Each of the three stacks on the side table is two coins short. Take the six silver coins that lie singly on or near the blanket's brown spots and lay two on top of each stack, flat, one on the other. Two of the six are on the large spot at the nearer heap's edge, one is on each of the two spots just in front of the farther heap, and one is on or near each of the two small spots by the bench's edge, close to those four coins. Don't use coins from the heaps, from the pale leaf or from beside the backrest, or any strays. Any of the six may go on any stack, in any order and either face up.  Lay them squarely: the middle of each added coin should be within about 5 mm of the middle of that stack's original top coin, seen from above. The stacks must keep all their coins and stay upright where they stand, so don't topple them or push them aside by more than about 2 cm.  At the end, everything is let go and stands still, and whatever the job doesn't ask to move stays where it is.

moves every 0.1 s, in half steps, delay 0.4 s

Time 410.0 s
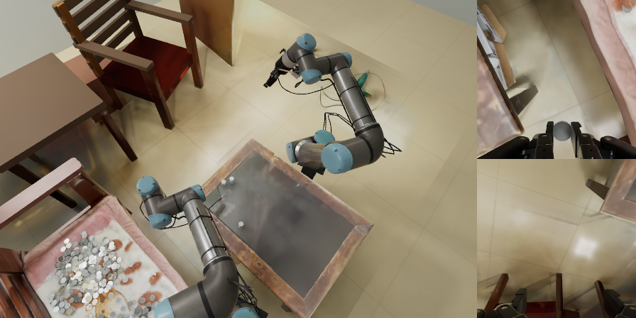C560 R536735508457588521457501410088 L416798355499600501409499458023

L703504623500432498490
L695508617500436498490
L689510613500442498490
L664510600500450498490
L646510587500456498490
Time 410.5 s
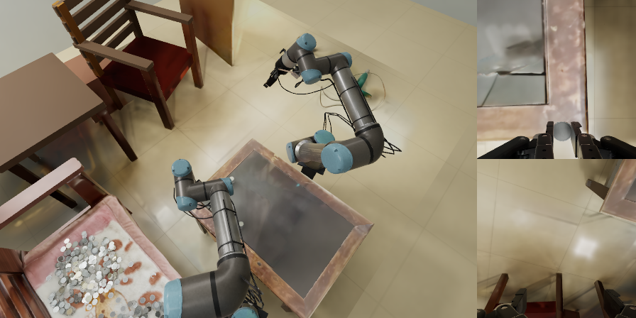C560 R536735508457588521457501410088 L446798374499600500434500425023

L614508567500466500490
L587506552500476500490
L557504535500484500490
L535502521500490500490
L518500512
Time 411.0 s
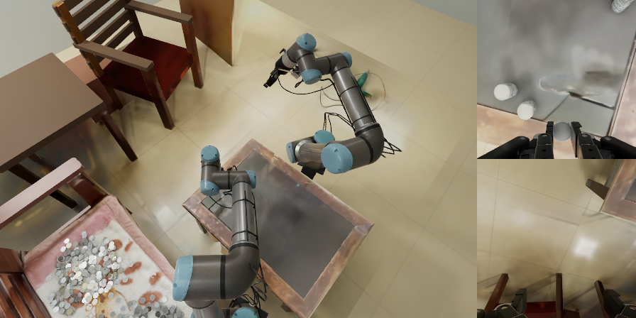C560 R536735508457588521457501410088 L472799390500600500458500409023

L508498506
L504498504
L502498502
hold
hold
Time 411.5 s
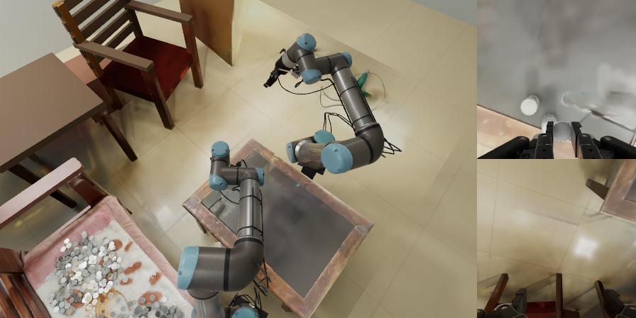C560 R536735508457588521457501410088 L481800395500600499466499406023

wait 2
L512506514
L525512525
L541524543
L553534557
L549542553
L543544545500502500490
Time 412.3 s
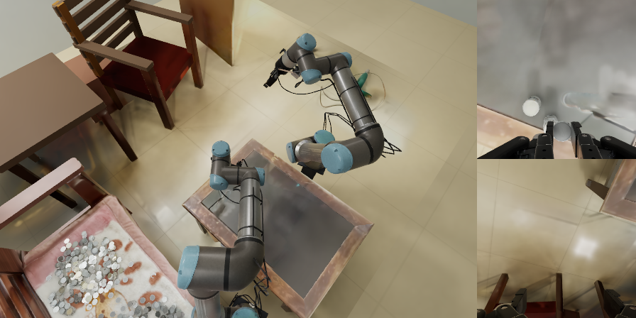C560 R536735508457588521457501410088 L482800396500600499466500406023

L529540529
L516534518
L508524510
L504516504
L502510500500500500514
